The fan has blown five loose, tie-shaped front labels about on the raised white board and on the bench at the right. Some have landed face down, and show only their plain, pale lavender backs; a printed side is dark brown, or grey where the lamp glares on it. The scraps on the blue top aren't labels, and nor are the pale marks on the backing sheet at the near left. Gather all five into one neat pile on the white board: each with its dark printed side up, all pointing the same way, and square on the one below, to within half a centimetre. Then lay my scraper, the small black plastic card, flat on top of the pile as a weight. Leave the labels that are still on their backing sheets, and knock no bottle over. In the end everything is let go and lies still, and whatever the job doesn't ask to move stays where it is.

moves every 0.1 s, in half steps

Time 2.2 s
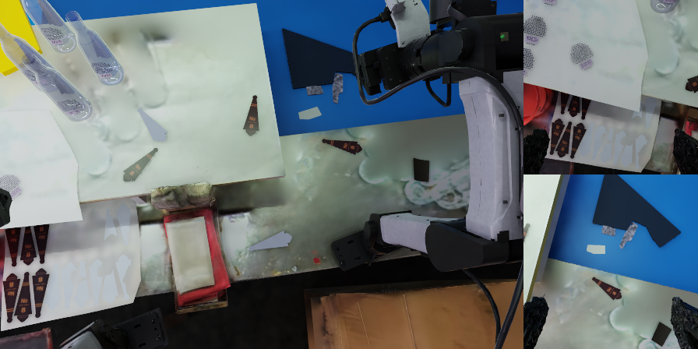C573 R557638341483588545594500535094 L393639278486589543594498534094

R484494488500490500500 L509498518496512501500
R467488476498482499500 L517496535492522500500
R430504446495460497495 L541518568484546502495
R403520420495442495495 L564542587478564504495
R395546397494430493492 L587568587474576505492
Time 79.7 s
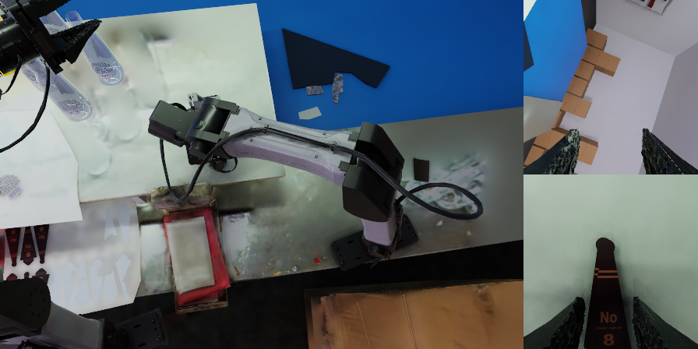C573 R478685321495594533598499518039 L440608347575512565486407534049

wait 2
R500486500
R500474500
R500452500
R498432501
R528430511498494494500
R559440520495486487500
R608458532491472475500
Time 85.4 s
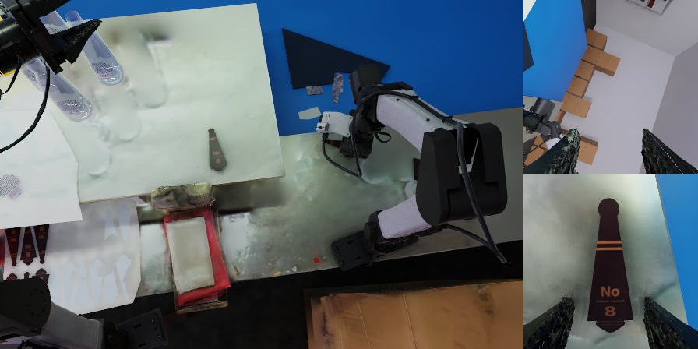C573 R561713332500600502525498597055 L440608347575512566486407534049

R499520498
R501516502
R500514500
R500514500
R500514500
R500514500
R500514500
R500514500
R500514500
R500514500
R500514500
R500514500
R500514500496500499495
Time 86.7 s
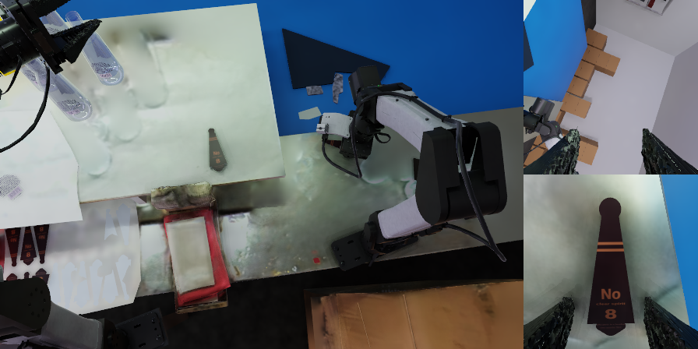C573 R561713332500600502525498597054 L440608347575512566486407534049

R500514500496500499495
R500514500496500499492
R502512501496500499492
R502512501497500497492
R503512503497500497492
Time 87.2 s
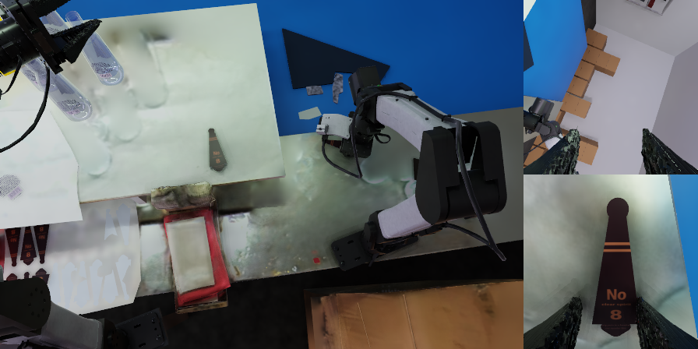C573 R561713331500600501525499597042 L440608347575512566486407534049

R503512503497500497492
R503512503497500497492
R503512503497500497492
R502512501497500497492
R502512499498500499492
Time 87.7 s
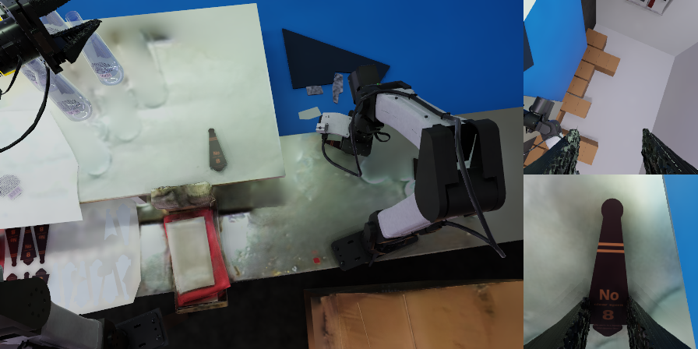C573 R561713331500600501525499597028 L440608347575512566486407534049

R501512498498500499492
R503506497498500499492
R503506495498500499492
R503506495498500499495
R501506498498500499495
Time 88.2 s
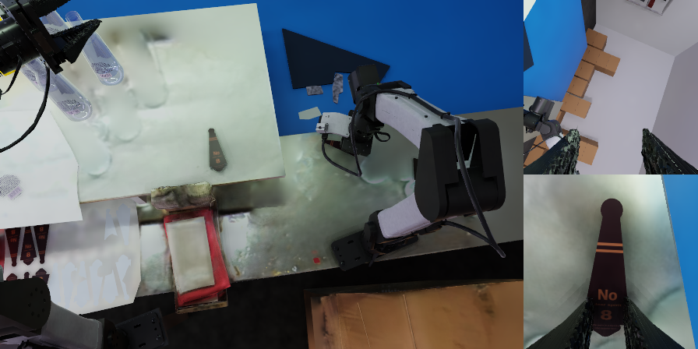C573 R561713332500600501525500597025 L440608347575512566486407534049

R501492498499500498506
R501478498
R502456499
R502434499
R484406502499510498500
R468386504501520498500
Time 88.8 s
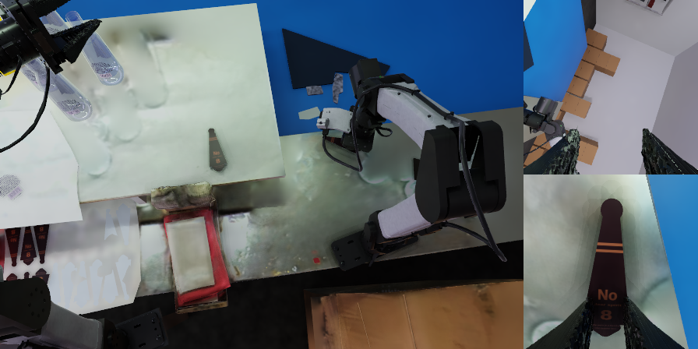C573 R560708333500600500526500597025 L440608347575512566486407534049

R434370499501540498500
R406366487499556498500
R386370474497572497500
R382376467495582497500
R380396459491590496500
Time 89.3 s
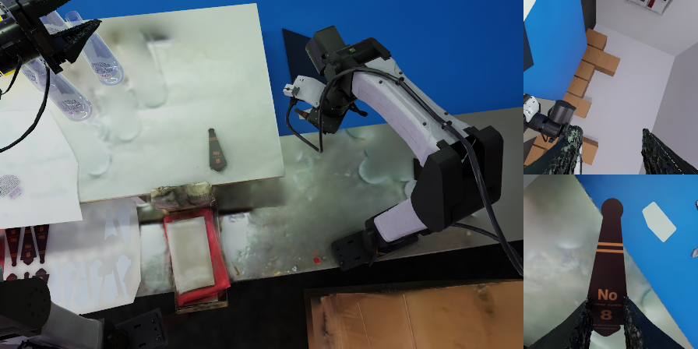C573 R536685336497600505551497586025 L440608347575512566486407534049

R380414453488592495500
R378430445488594493500
R375436442490592492500
R376448435494590493500
R375460432494588493500
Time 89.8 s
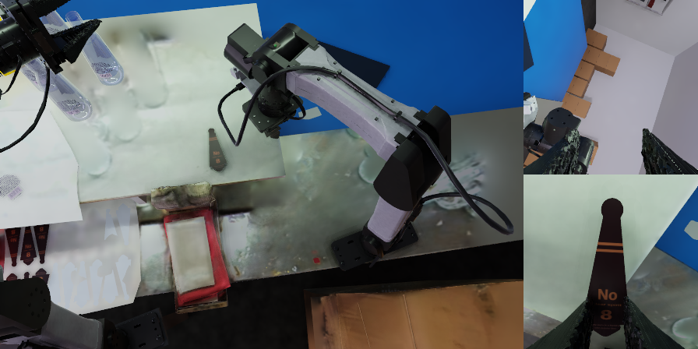C573 R505676328498600501583501556025 L440608347575512566486407534049

R391478429496580493500
R402488435497574495500
R439498448498560494500
R463498460498546494500
R487500473501532496500
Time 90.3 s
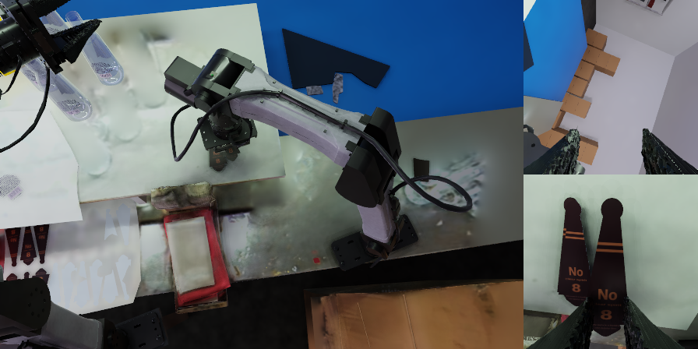C573 R487678318500600498596500527025 L440608347575512566486407534049

R495500481501520498500
R500500484502512499500
R500506485502508499500
R499504488502506499500
R497496488504504501500
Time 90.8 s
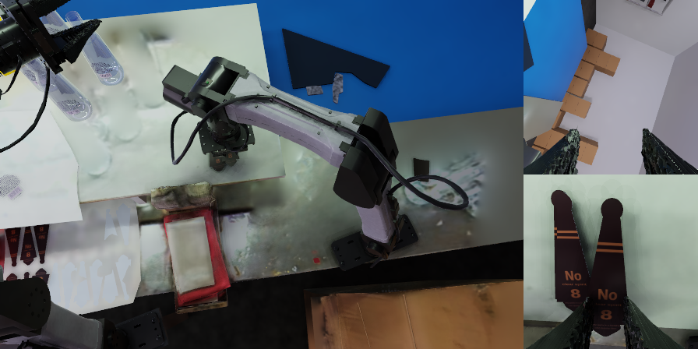C573 R487681317502600497598499521025 L440608347575512566486407534049

R496492491505504503500
R499490490
R500488492
R500484492
R500482492
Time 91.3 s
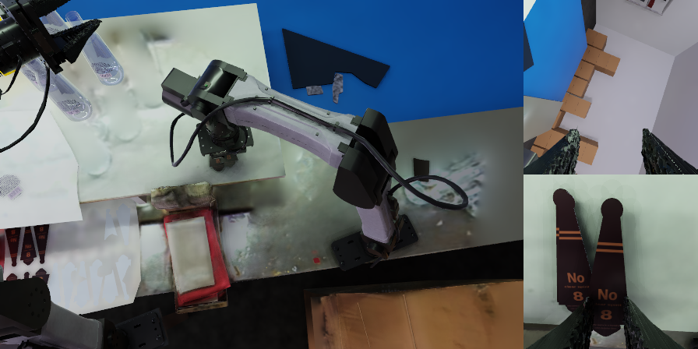C573 R486682316502600498598499521025 L440608347575512566486407534049

R502484493
R503484497
R506484500
R506484500
R504486501
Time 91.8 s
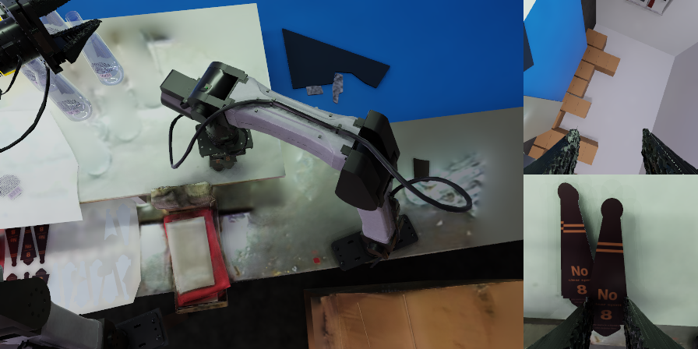C573 R486681315500600499598500519025 L440608347575512566486407534049

R504492501
R504500501
R504502501
hold
hold
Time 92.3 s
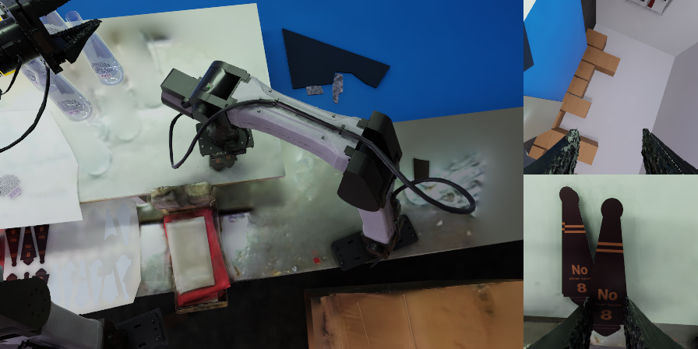C573 R486680315500600500598500519025 L440608347575512566486407534049

hold
R487502499499496496500
R471502499499492496500
R461504500499490496500
R457516503498488494500
R478530502496492491500
R490536501496494491500
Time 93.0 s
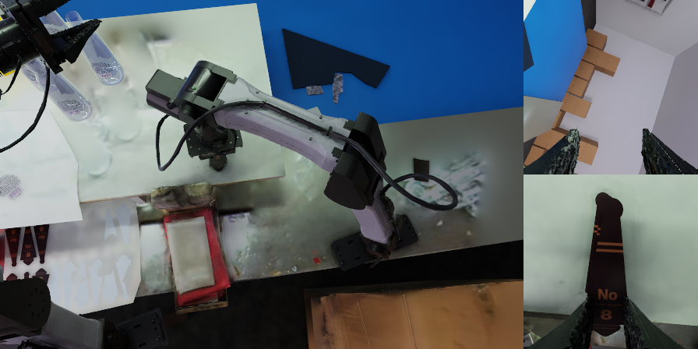C573 R481679315499600501597500523025 L440608347575512566486407534049

R496534501496494493500
R497536503498494494500
R497538503498494492500
R493538504498496494500
R487530505
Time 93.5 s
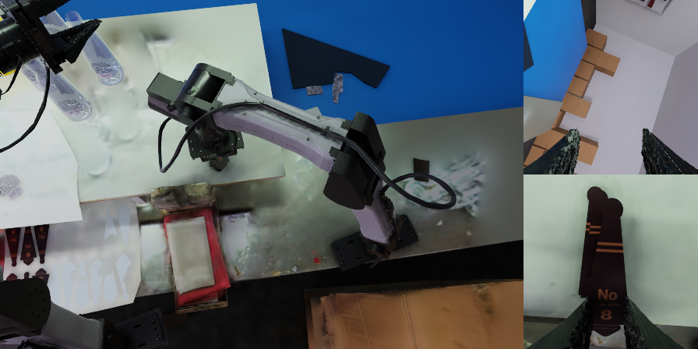C573 R482681315502600500597498523025 L440608347575512566486407534049

R487530505
R487530505
R487530505
R489528505
R493522504
R496510501
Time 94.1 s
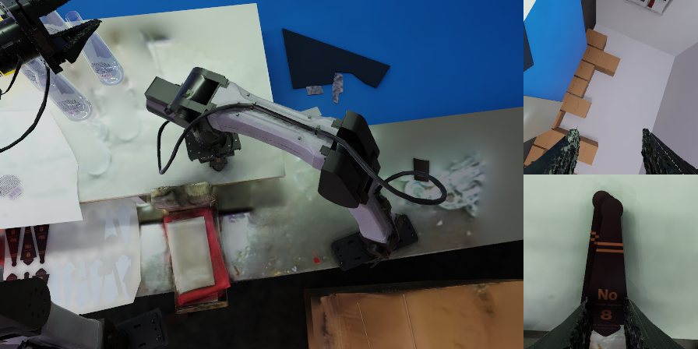C573 R480685315503600500597497524025 L440608347575512566486407534049

hold
hold
hold
hold
R500498500500500500518
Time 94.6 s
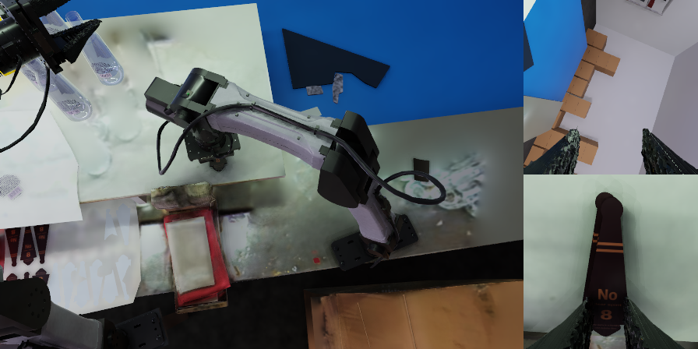C573 R480685315503600500597497525027 L440608347575512566486407534049

R500498500500500500518
R500498500500500500512
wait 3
R500486500
R500474500
R500452500
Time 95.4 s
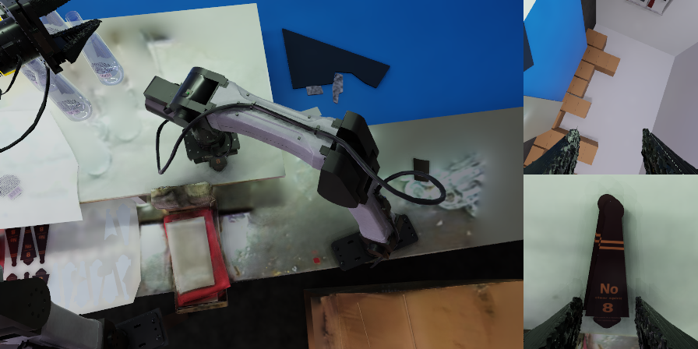C573 R479683316502600500597498525042 L440608347575512566486407534049

R504434499
R516434523502510501500
R532440543505518505500
R575452571507536502506
R609452600509552504506
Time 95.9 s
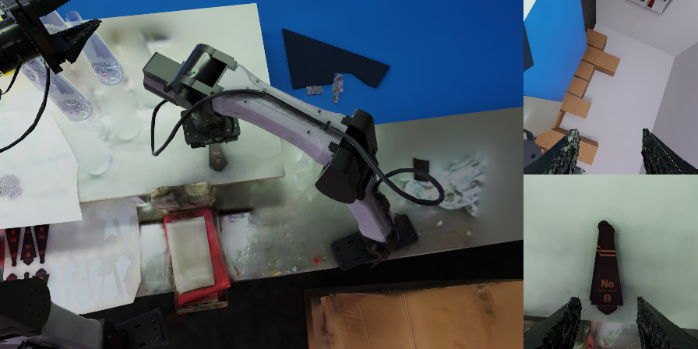C573 R482675323499600503598501518046 L440608347575512566486407534049

R639448604513562503507
R649444595516566506500
R649452579518566506505
R647466571520566505500
R651480562519568503505
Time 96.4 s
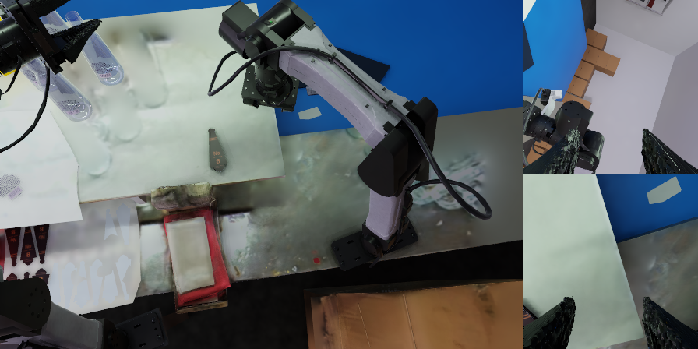C573 R512671340504600507598498478054 L440608347575512566486407534049

R655488555519570501500
R656494542521570501506
R658498533520570499500
R658504519520572499506
R658510510522572496500
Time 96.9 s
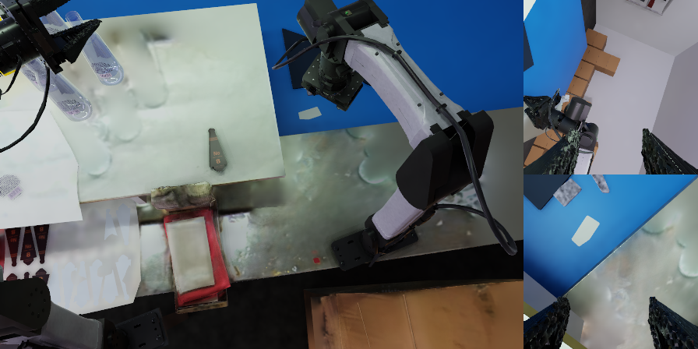C573 R544675345513599508579495439062 L440608347575512566486407534049

R656518494521572494505
R651522485521572492500
R646530474521574492506
R644534466520574491500
R639542453520576489506
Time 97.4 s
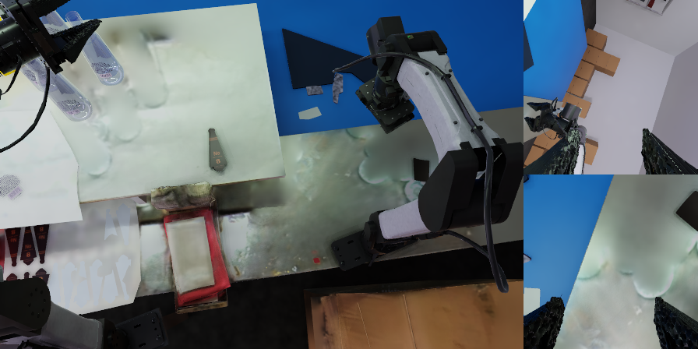C573 R575684337521598502544493411070 L440608347575512566486407534049

R635544446521574486500
R624550437521574484505
R618554430518574483500
R600556432518568483505
R587556438516562483500
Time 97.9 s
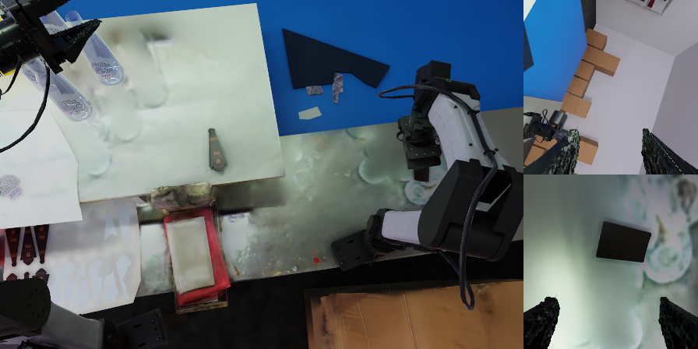C573 R597699320527596492500491400078 L440608347575512566486407534049

R562544461516546483500
R544532480517534485500
R529512501517522487500
R522500507516516490500
R517492508514512490500
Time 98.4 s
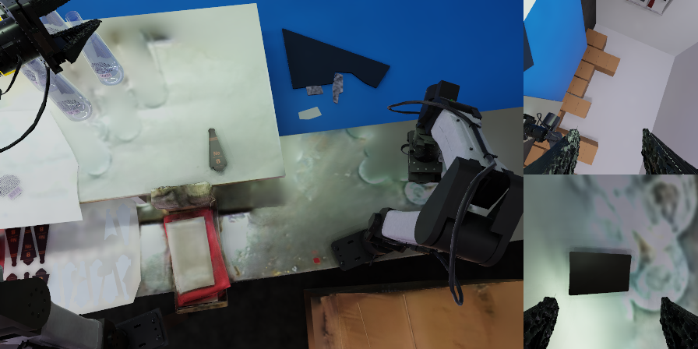C573 R602705315530595491486495401078 L440608347575512566486407534049

R513492503511510493500
R512492499509510494500
R512492497509510494500
R510492497507508494500
R506494498503506497500
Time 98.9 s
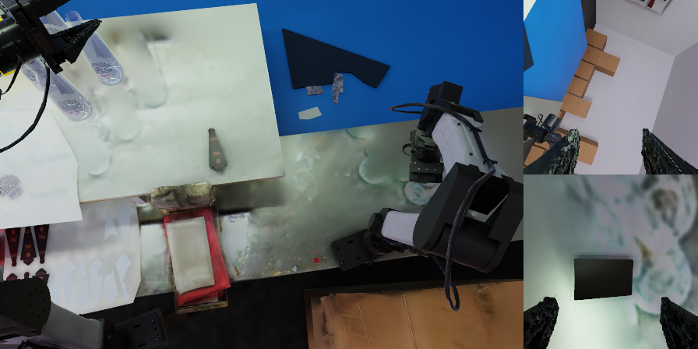C573 R604704315532594493483499402078 L440608347575512566486407534049

R504498501
hold
hold
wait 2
R505506513506498498500
R511514526509494496500
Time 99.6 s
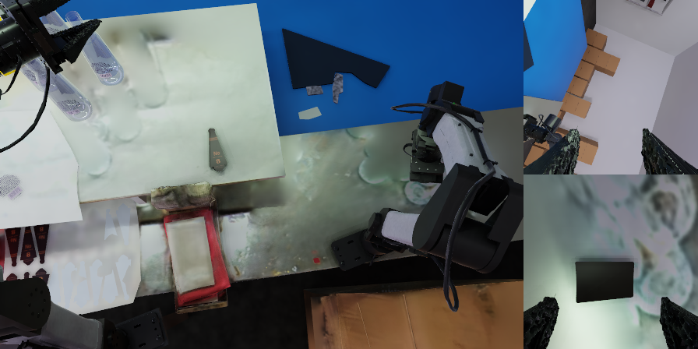C573 R604704316533594495481501402078 L440608347575512566486407534049

R512526522508492498500
R509536510500490500500
R504540499494490502500
R499536496493488504500
R498530499495490503500
